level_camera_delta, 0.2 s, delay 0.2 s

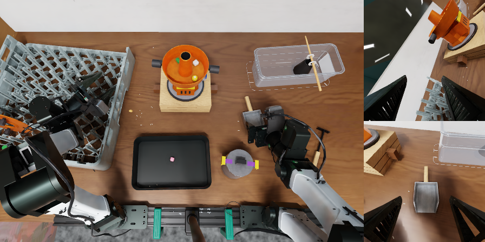R 273 720 247, -15 62 77, 98 0 19, 89. L -244 599 339, 70 1 72, 35 87 -35, 63. Camera 789, 0 94 33, 100 0 0

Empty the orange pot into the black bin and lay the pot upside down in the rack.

R500500500500500500501 L546495521528523518501
